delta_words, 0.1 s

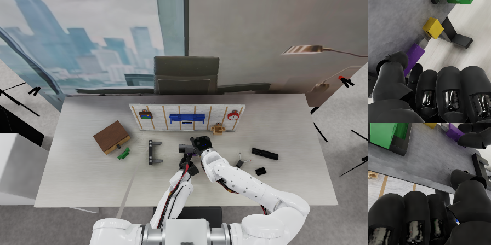R 33 1085 407, -49 87 7, -11 2 -99, 12, tips -12 -137 189, -5 -154 187, -19 -118 105, -9 -115 98, 5 -116 88. L 14 1173 393, 30 -1 96, 2 100 1, 13, tips -12 145 196, -9 160 188, -13 122 113, 1 121 103, 13 122 90. Camera 1233, -1 89 45, 100 2 0

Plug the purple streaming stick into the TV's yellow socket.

R right 0 tipaway 0 close 12 L tipaway 0 close 13t500500500i500500500r500500500l500500500
